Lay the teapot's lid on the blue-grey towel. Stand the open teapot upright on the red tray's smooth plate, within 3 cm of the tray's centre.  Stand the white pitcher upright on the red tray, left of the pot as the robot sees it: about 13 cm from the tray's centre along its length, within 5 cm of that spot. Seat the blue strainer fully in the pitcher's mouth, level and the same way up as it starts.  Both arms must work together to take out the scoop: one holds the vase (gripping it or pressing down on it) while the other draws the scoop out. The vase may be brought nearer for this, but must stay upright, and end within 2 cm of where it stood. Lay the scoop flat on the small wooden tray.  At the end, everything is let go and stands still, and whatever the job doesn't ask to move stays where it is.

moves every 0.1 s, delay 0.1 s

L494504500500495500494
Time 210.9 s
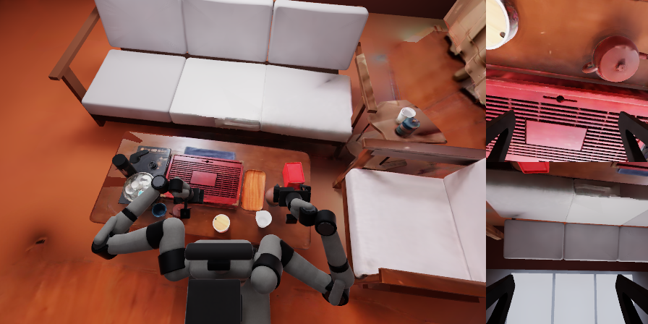C562 R550733348500561579400501499089e587749257 L442798353503600502400503498088e381739290

L490507500500490500494
L484516498499481500482e491473489
L483521496498476500485e490464490
L477523496498473502478
L480524495498473501486
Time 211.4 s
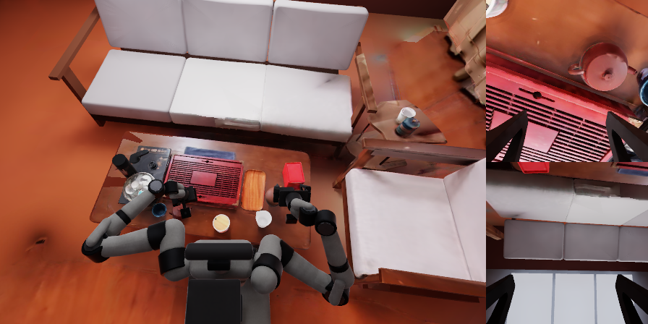C562 R550733348500561579400501499089e587749257 L433805354502600504409503459057e379729287

L480525493497473501478
L480523494498473501486
L481522495498473500485
L481521496498473500493
L487523497499474500500
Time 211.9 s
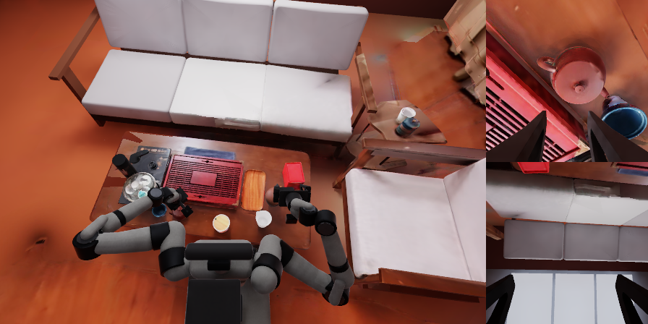C562 R550733348500561579400501499089e587749257 L424815353500600502435501424031e379721287

L490525498499476500500
L499521496499483499500
L501516496498488499500
L503508498499494499500
L502503499
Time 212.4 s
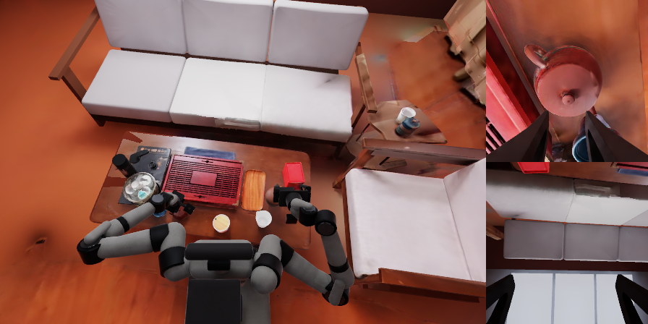C562 R550733348500561579400501499089e587749257 L421823352500600500458500409031e378730284

L500501499
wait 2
L499508500
L498515499
L499517497
L503513497
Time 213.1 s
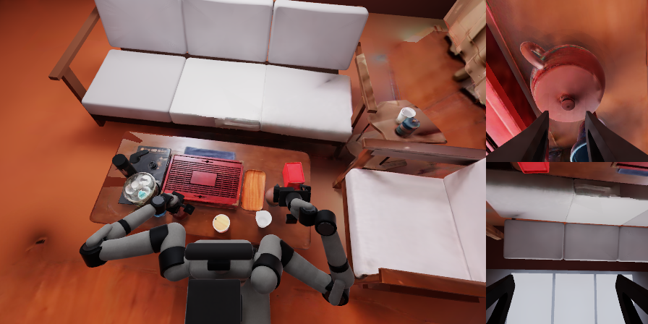C562 R550733348500561579400501499089e587749257 L420827352499600500459500409031e379734283

L502508499
L502506499
L501503499499500500468
L502502498499500500468e500497502
L501501498500500500483e500495503
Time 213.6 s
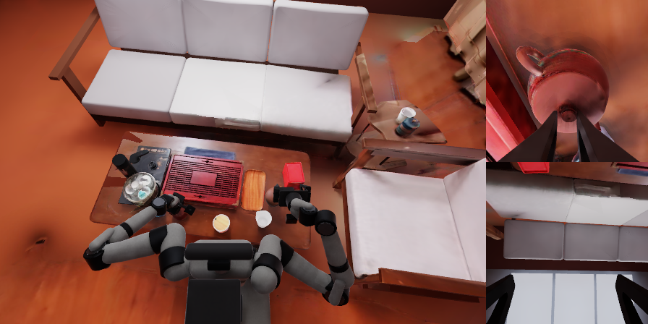C562 R550733348500561579400501499089e587749257 L421829352499600500459500409011e379739282

L500501499500500499489
L501501499500500499489
L501501499500500500489
L500502499
L501502498
L501501498
L501501498
L501502498
L501502498
L501501498
L501502498
L501502498
L501501498
L501501498
L501501498
L501501498
L502489500501500499490
L503477503
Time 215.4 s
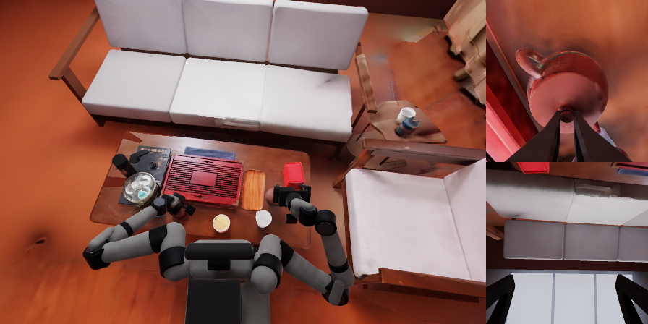C562 R550733348500561579400501499089e587749257 L420829352500600500460500408011e380741282

L516475528507498499490
L527479553512495498490
L539490560513493494490
L540496560513494493490e533558520
L539491566514495494490e534541531
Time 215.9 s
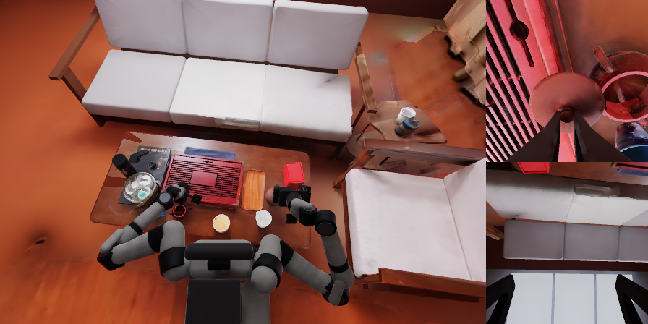C562 R550733348500561579400501499089e587749257 L432824372502599515466514407011e388756286

L537486569515494495490
L538487568515494495490
L540489564514495495490
L540489564514495495490
L540486565515494495490
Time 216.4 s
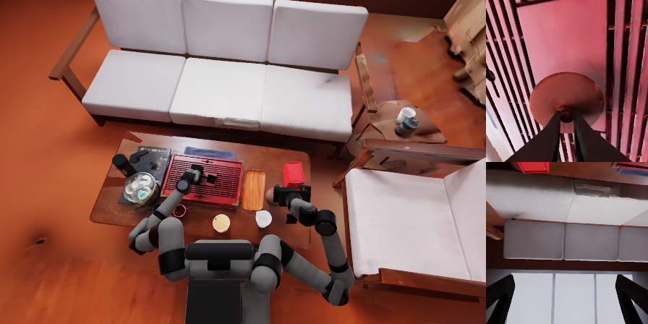C562 R550733348500561579400501499089e587749257 L447822404505593537477537410011e407770302

L541486563514495495490
L542486562514495495490
L539488559513496496490
L537491555512496496490
L526497539509497497490
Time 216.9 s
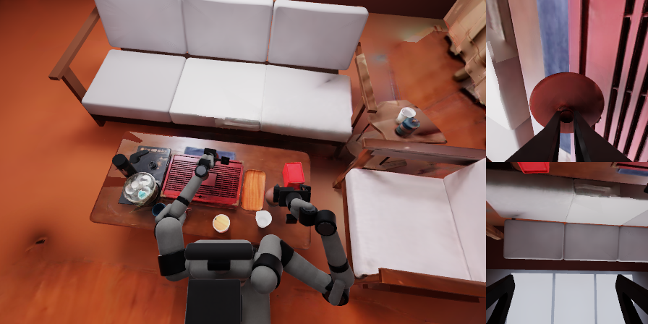C562 R550733348500561579400501499089e587749257 L463820433505583556488556418011e427772318

L517500526507499497490
L509499514504500498490
L502498506
L501495503
L501495503
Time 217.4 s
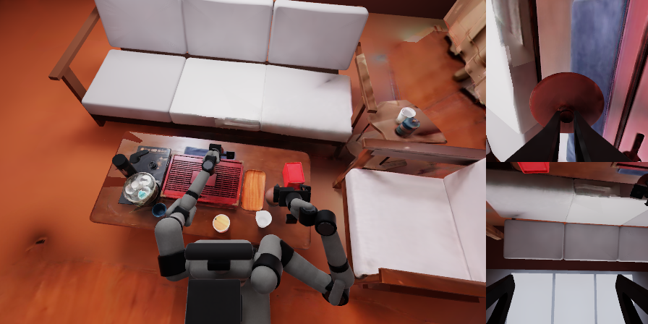C562 R550733348500561579400501499089e587749257 L467822439506580560491560421011e436769324

L501495503
L501495503
L501495503
L501495503
L501495503
L501496502
L501498501
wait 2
L500509504
L499519508
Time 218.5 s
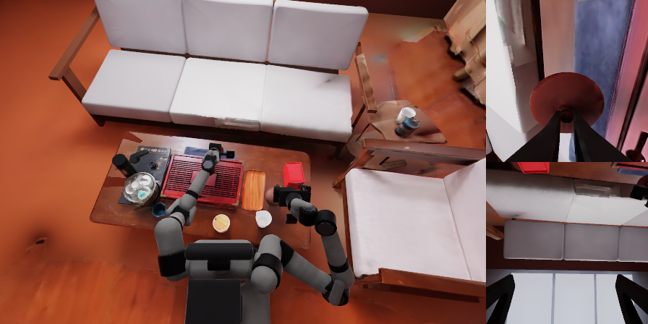C562 R550733348500561579400501499089e587749257 L467821440506579561491562422011e437768325

L498525506
L500524504
L503517503
L504512501
L504504502500501500514
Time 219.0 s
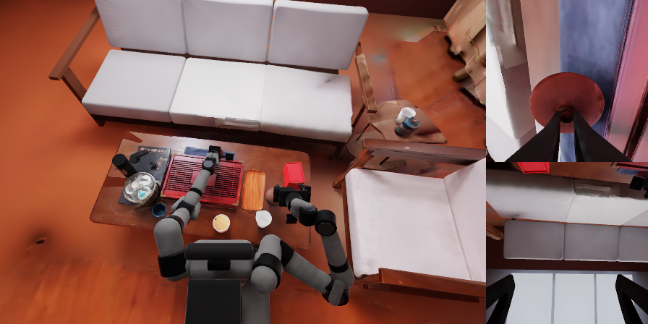C562 R550733348500561579400501499089e587749257 L466832442506579561491561421011e443765329

L502500502500501500508
L501499502500500500506
hold
L500502499
L499502499
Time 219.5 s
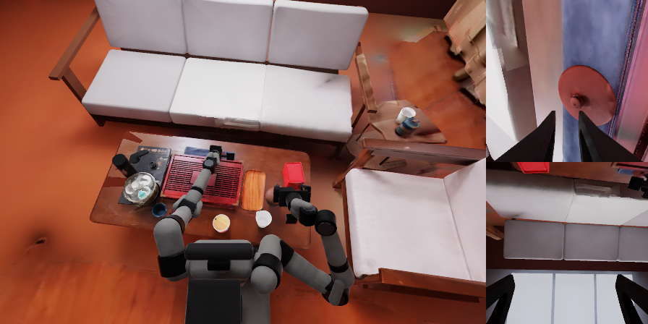C562 R550733348500561579400501499089e587749257 L467832443506579561491561421019e444763330

L499502499
L499502499
L499502499
L499502498
hold
L499502499
hold
hold
L499502499
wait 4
L500488499
L500476498
L489473479495500501512
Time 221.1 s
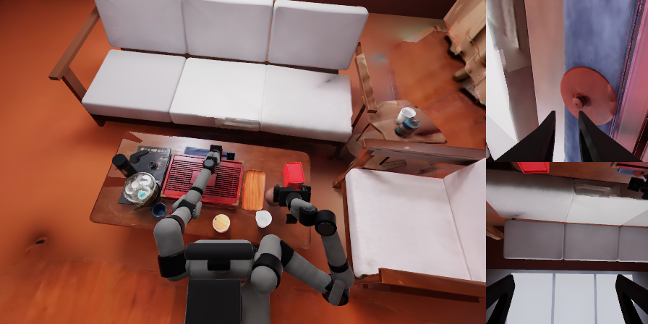C562 R550733348500561579400501499089e587749257 L469826443507578562490562422019e439765327

L474479459489500502512
L464500442486500503520
L460512437486499503514
L464517434486500503520
L467512435486500502514
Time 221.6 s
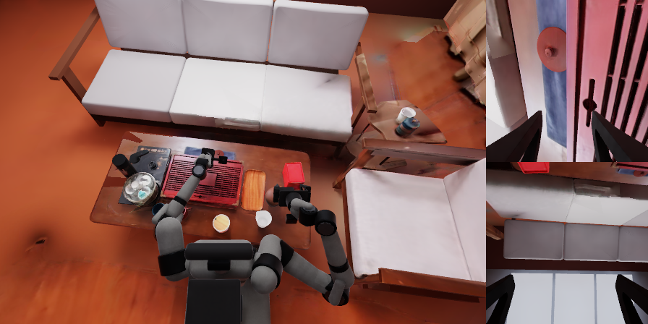C562 R550733348500561579400501499089e587749257 L455819420505588547488547413048e418771313

L467509436487500502520
L467509437487500502514
L465509437486500503520
L466508436486500503514
L467507436487500502516
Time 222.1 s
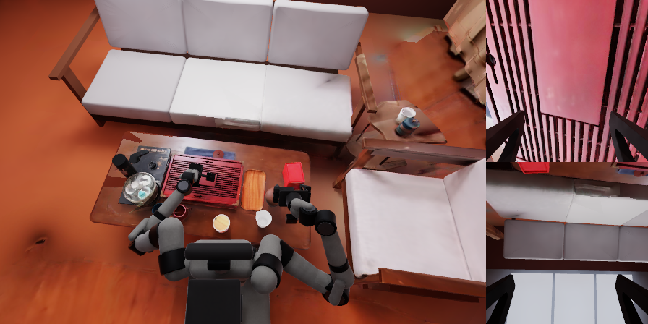C562 R550733348500561579400501499089e587749257 L440820391503596529486529405080e399767295

L467508435486501502510
L468509434485501502505
L469508433485501503500
L474513438487501503500e471446484
L478519443488501502500e477438498
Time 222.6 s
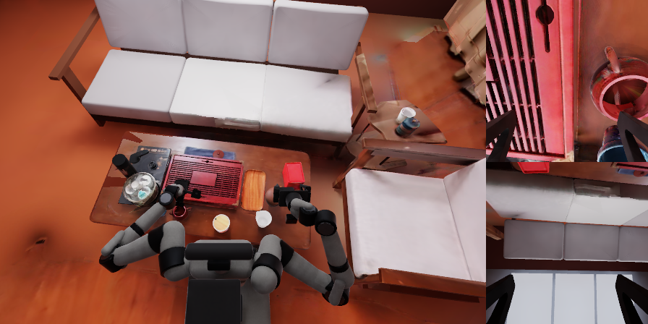C562 R550733348500561579400501499089e587749257 L425821363501599510485510402088e384753281

L484522461490501502500
L491522478493501503500
L501516486495500500500
L502508492497499499500e501501500
L502502495
